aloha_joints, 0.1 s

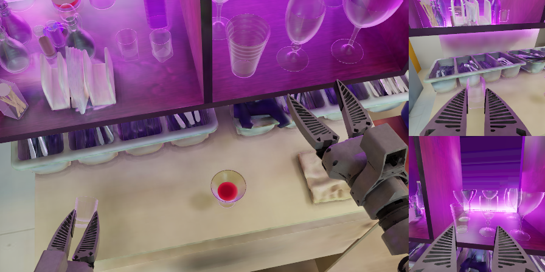R joints -100 0 3 -151 2 -16 10, 461 -200 376, 99 14 -9, 14 -99 0, 86. L joints 102 19 -12 -119 -15 -1 -14, 404 274 147, 90 -23 -36, -26 -96 -4, 37. Camera 66 87 985, 50 -10 -86, -20 -98 0
[1.782, 0.332, -0.217, -2.083, -0.263, -0.012, -0.247, 0.31, -1.753, -0.005, 0.055, -2.641, 0.034, -0.279, 0.167, 0.72]

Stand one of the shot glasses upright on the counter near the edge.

[1.687, 0.332, -0.204, -1.832, -0.244, -0.162, -0.296, 0.21, -1.753, -0.005, 0.055, -2.641, 0.034, -0.279, 0.167, 0.73]
